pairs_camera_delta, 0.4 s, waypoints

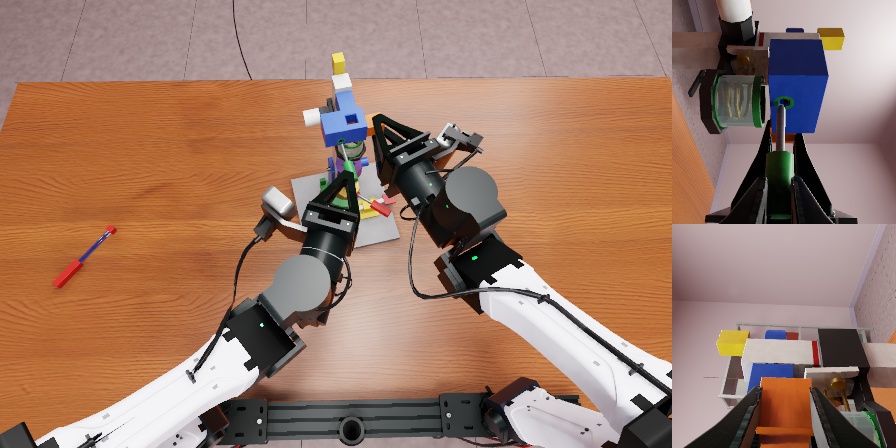R 63 -141 566, -49 -82 30, -1 35 94, 22. L 14 -58 536, 28 -90 34, 1 -36 -93, 13. Camera 795, 1 -37 -93

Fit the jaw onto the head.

R: position x=-10 y=+3 z=-3 rotation rx=+0.0 ry=-0.4 rz=-2.7 grip=-22 | L: position x=-2 y=-5 z=+0 rotation rx=+0.0 ry=+0.4 rz=+0.6 grip=-13
